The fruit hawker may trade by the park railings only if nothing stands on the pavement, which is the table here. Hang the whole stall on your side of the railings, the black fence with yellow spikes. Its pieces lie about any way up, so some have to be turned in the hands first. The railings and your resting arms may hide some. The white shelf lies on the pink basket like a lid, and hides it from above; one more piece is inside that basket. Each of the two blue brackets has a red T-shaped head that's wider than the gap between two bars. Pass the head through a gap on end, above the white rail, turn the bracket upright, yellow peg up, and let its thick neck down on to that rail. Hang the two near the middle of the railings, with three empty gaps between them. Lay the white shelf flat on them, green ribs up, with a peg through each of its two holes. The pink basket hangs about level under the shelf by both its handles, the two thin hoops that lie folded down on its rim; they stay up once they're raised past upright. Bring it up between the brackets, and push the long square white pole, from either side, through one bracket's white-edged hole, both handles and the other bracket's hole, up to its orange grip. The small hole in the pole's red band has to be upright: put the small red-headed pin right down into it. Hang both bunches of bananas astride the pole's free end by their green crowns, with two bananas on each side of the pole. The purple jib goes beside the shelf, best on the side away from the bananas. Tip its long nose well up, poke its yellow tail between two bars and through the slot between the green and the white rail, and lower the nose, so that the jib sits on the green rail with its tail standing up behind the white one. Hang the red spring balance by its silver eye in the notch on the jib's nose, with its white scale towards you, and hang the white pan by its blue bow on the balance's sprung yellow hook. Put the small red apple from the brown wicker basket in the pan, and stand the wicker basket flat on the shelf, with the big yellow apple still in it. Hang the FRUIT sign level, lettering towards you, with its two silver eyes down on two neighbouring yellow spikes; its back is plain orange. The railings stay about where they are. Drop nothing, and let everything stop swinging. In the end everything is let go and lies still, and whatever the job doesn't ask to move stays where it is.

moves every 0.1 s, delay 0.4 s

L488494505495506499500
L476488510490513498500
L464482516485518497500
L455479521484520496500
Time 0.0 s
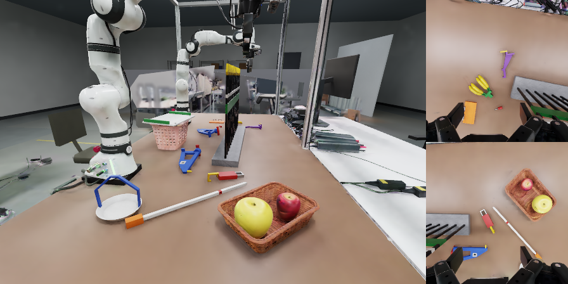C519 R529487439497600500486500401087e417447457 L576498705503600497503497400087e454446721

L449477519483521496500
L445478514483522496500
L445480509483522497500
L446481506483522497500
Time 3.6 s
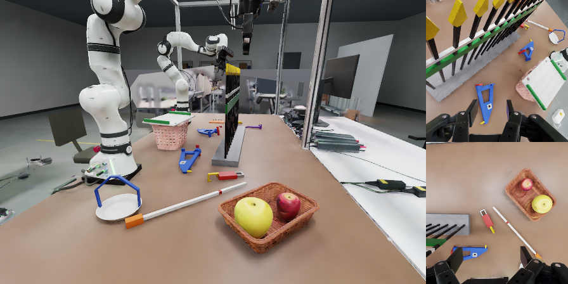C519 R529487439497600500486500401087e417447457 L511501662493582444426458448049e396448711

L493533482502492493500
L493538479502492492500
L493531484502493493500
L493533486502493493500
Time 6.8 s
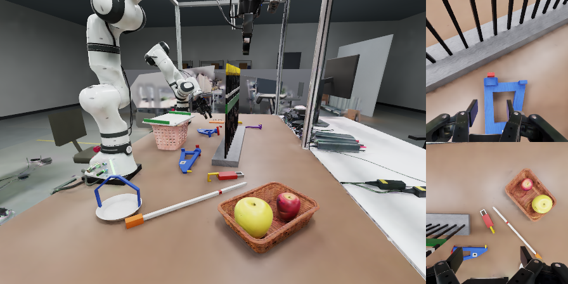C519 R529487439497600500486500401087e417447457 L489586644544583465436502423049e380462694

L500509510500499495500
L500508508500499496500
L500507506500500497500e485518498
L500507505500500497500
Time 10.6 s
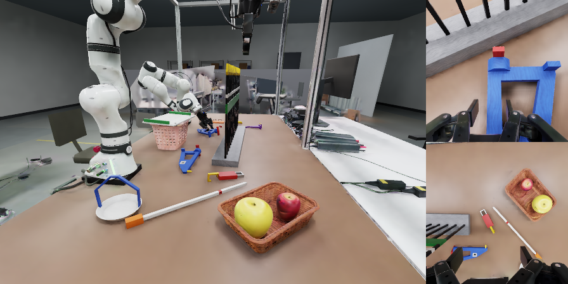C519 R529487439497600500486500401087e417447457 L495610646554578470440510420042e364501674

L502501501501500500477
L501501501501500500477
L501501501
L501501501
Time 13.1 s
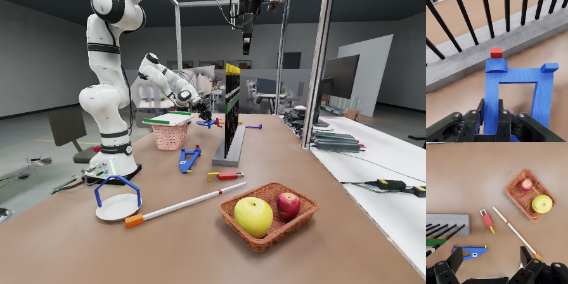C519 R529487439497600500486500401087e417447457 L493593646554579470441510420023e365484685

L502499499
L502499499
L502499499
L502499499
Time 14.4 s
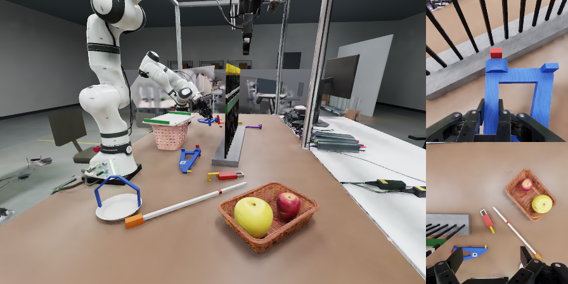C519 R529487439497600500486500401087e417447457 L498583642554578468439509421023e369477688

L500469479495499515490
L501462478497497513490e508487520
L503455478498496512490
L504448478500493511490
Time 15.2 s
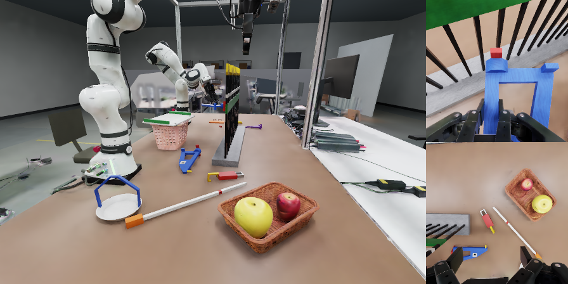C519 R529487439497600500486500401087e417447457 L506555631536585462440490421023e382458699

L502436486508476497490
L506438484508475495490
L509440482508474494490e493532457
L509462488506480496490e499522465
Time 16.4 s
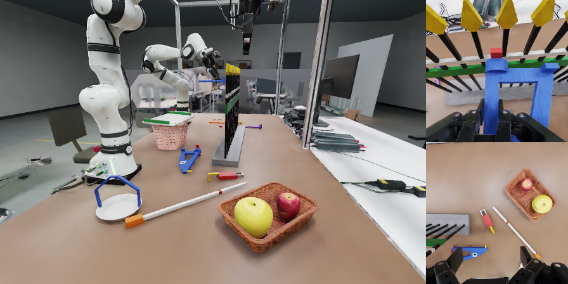C519 R529487439497600500486500401087e417447457 L510513617550585485473499404023e372473686

hold
hold
hold
hold
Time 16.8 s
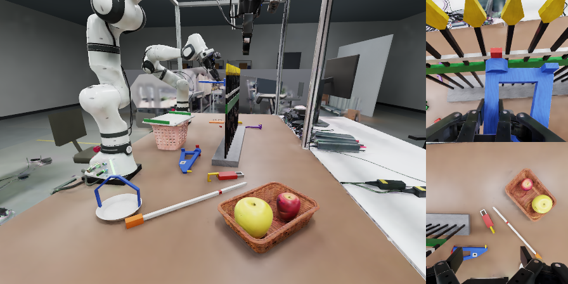C519 R529487439497600500486500401087e417447457 L510515618549587488476500403023e373474684

L508500498
L517500496
L524500495500501501490
L529500493
L527500492499503502490
L523499491498504502490
L520499490498505501490
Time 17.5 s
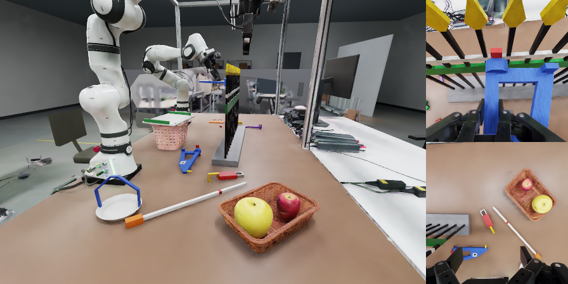C519 R529487439497600500486500401087e417447457 L513514618549586489477501403023e375474682

L519498490498506501490
L516498491503506499490
L515498492508506498490
L514496493514506497490
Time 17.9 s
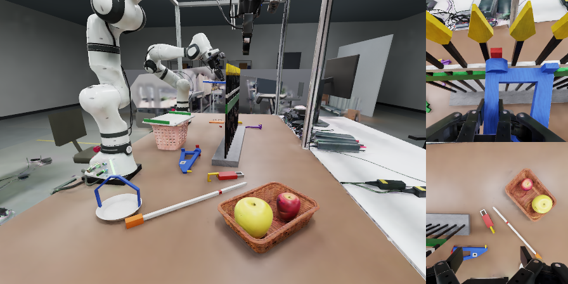C519 R529487439497600500486500401087e417447457 L519515618548587490479501402023e379472679

L514495492517505496490
L514493492519504495490
L515492492520504494490
L515491492521503494490e515511476
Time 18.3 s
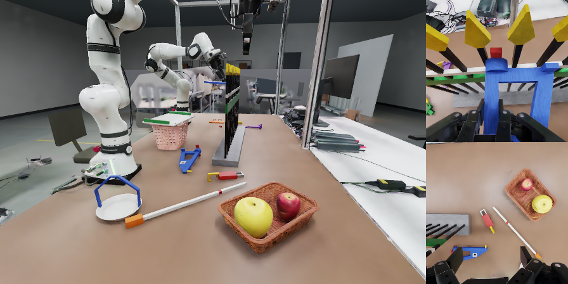C519 R529487439497600500486500401087e417447457 L520515617548588494476507403023e382471677

L515491494521503493490
L515490495521502493490
L513492497522502494490
L508492498522501494490
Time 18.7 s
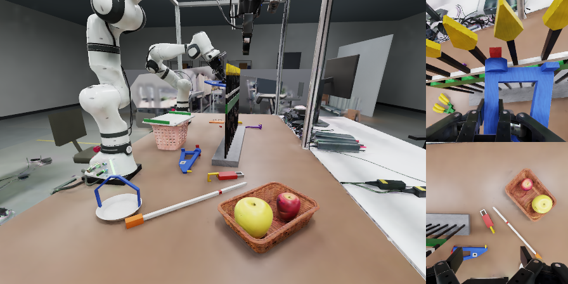C519 R529487439497600500486500401087e417447457 L520515617550586513474530408023e385474672

L508491498523502494490
L508491498524502493490
L508491497525503493490
L507491497526503494490
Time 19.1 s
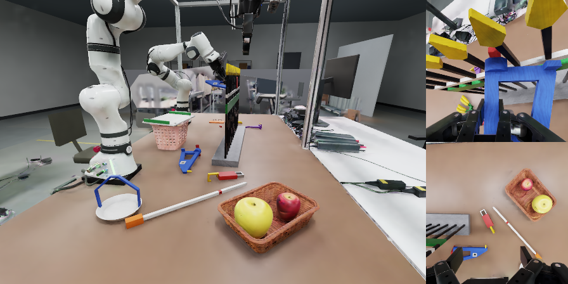C519 R529487439497600500486500401087e417447457 L522514617554579530475549416024e388478666

L507492497526503494490
L507492496527504495490
L507492496527504496490
L507492496527504496490
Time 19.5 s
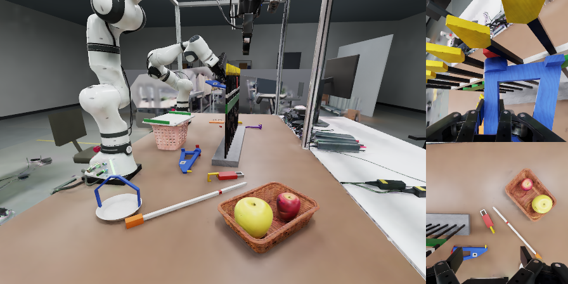C519 R529487439497600500486500401087e417447457 L522514617557567547479567429025e390484661

L507493495527504497490
L506491496529505497490
L506490496534506496490
L503490494534505496490
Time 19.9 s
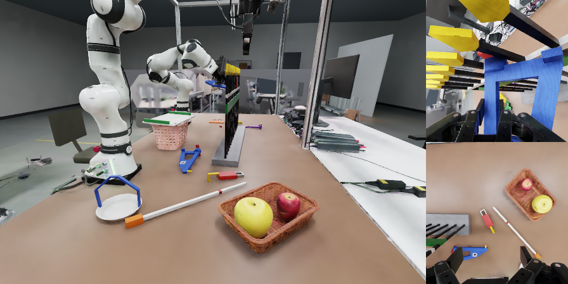C519 R529487439497600500486500401087e417447457 L522514617560554559483581443026e391490656

L503488494538507497490
L503486494543508499490e499538489
L502486493547508497490e498543489
L502487493551508496490
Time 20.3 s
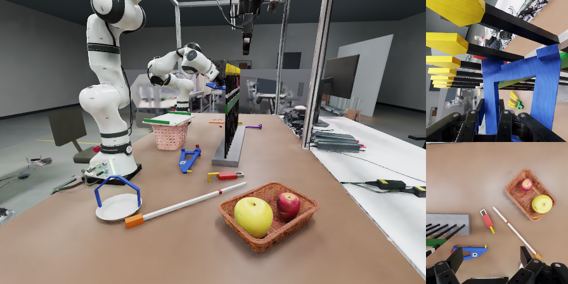C519 R529487439497600500486500401087e417447457 L523515616559542569490588454026e394496652

L502488492554508495490
L502490492552508494490
L501493492551508494490
L501495492550508492490e492551490
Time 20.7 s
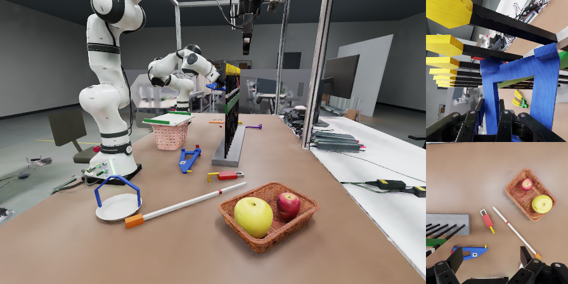C519 R529487439497600500486500401087e417447457 L523516616559539571489590459026e395497651

L501497492549507491490e492551490
L500500493548507489490
L500502493546507487490
L500502493546507487490
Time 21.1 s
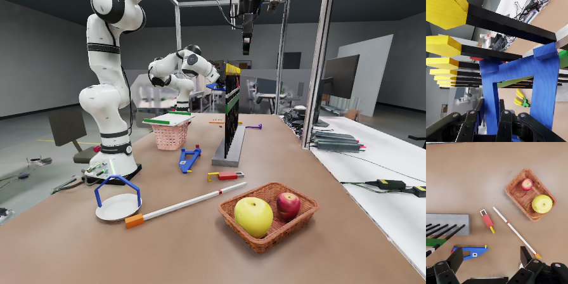C519 R529487439497600500486500401087e417447457 L523516616558538571489591460026e396497651

L500502493546507487490
L500502493546507487490
L500502493546507487490
L500502493546507487523
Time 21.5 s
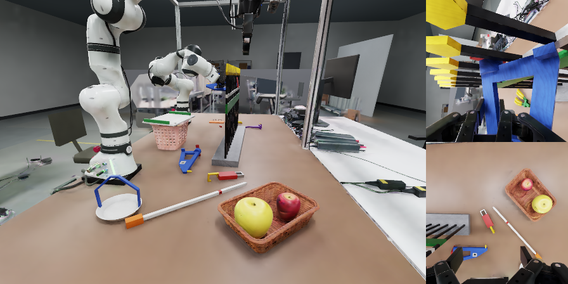C519 R529487439497600500486500401087e417447457 L523516616558538572489591460026e396496651

L500502493546507487523
L500502493546507487523
L500502493546507487523
L500502492546507487522
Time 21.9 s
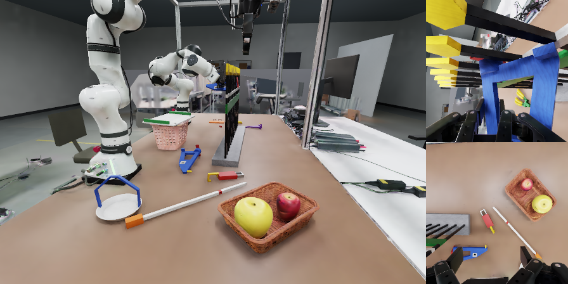C519 R529487439497600500486500401087e417447457 L523516616558538572489591460026e396495651

L500502492546507487522
L500502492546507487522
L500502492546507487522
L500502492545507487522
L495502487545507487522
L490502481545507487522
L481502471545507487522e494560486
L474502462545507487522e496560485
L468502455545507487521
L468502455544508486521
L463502450543509484521
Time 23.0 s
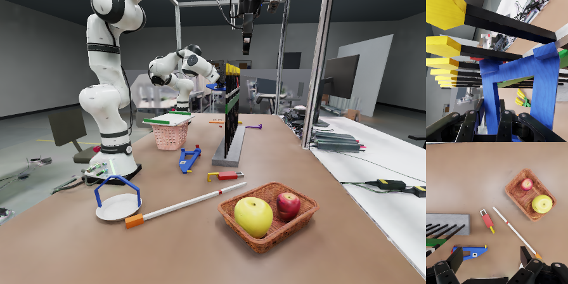C519 R529487439497600500486500401087e417447457 L523516617558537572489592461028e397495651

L459502445541509483521
L456502442541510482520e491565484
L456502441540510482520e490564485
L455502441540511481519
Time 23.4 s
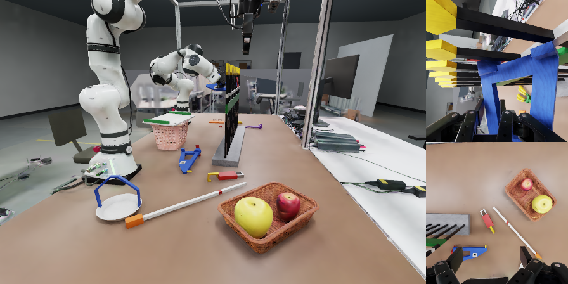C519 R529487439497600500486500401087e417447457 L523516617556538574486592464029e400494651

L455502441540511481519
L455502441539511481518
L455503441539511481518
L455505440539512480513e486564486
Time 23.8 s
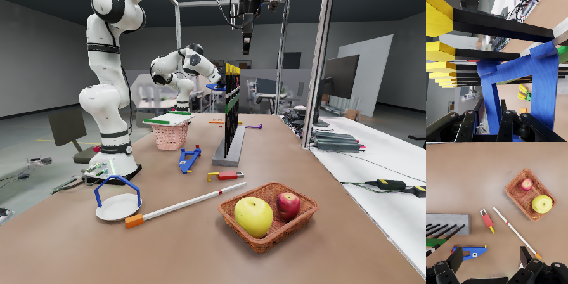C519 R529487439497600500486500401087e417447457 L524515617554537575484592465031e401493650

L453509438538512480500e484565486
L500500500500500500500
L500500500500500500500
L507500509495498503500
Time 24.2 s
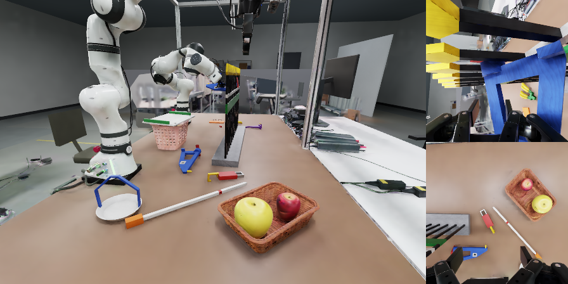C519 R529487439497600500486500401087e417447457 L524514617554535576484593468048e402493650

L506497507495500505500
L501500502495501505500
L497502498495502505500
L496502497495503505500
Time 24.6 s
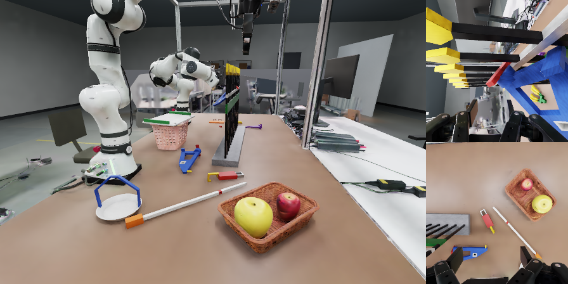C519 R529487439497600500486500401087e417447457 L523513614557525578489597477049e401497649

L496502497495503505500
L496501497496502505500
L498501498497502504500
L500501500498502503500
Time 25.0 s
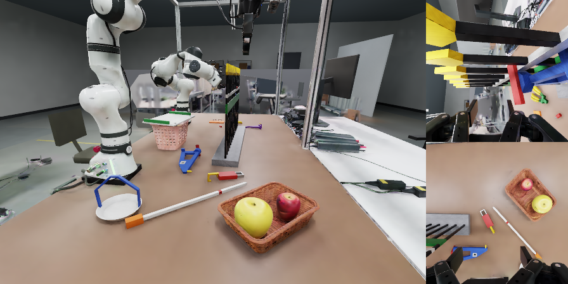C519 R529487439497600500486500401087e417447457 L525513616556525579490597476049e403496649

L501502501
L502502502
L501501501
hold
